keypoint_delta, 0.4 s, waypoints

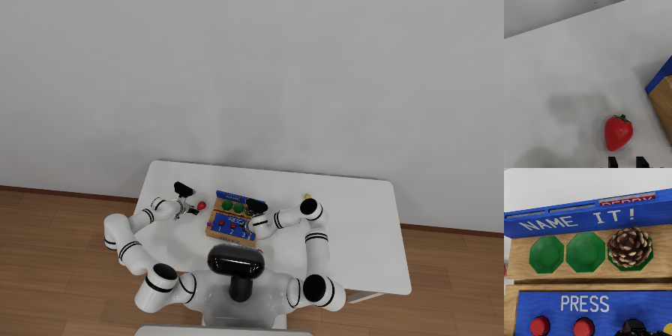R -18 1306 447, -19 94 30, 93 27 -24, 0. L -277 1326 547, 21 91 35, 87 -1 -50, 25. Camera 1396, 1 86 51, 100 -1 0

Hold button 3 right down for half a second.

R499505501499500501499500501 L500500500504500498496500502
